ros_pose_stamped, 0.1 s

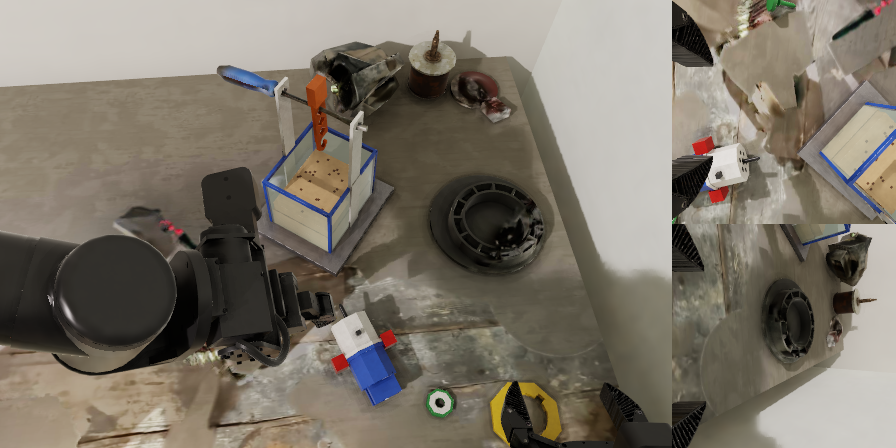R 362 -190 84, 87 12 -49, 13 -99 0, 105. L 362 157 149, 24 -4 -97, 34 -93 12, 79. Camera 150 59 777, 50 8 -86, 15 -99 0
right_pose: {position: {x: 0.3624, y: -0.1896, z: 0.0840}, orientation: {x: -0.860, y: -0.058, z: -0.506, w: 0.035}}
right_gripper: {position: 0.1052}
left_pose: {position: {x: 0.3622, y: 0.1568, z: 0.1488}, orientation: {x: 0.976, y: 0.178, z: 0.115, w: 0.043}}
left_gripper: {position: 0.0786}

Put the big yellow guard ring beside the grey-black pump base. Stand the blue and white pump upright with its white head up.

right_pose: {position: {x: 0.3365, y: -0.1813, z: 0.0707}, orientation: {x: -0.872, y: -0.062, z: -0.484, w: 0.033}}
left_pose: {position: {x: 0.3620, y: 0.1005, z: 0.1227}, orientation: {x: 0.970, y: 0.235, z: 0.050, w: 0.028}}
left_gripper: {position: 0.0777}
